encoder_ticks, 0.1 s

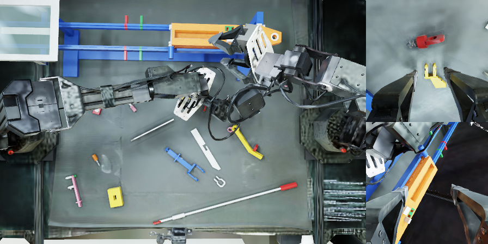R joints -24 -22 28 0 31 -76, 166 -90 280, 31 73 -61, 45 45 77, 60. L joints 12 39 -20 -4 67 44, 100 -43 21, -5 -6 -100, -85 53 1, 38. Camera 10 -13 839, 2 0 -100, 0 -100 0
1774,1800,2366,2047,2398,1181,60,2186,2489,1819,2005,2811,2552,38

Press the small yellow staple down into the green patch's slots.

1774,1800,2366,2047,2398,1181,61,2187,2491,1820,2004,2807,2553,38
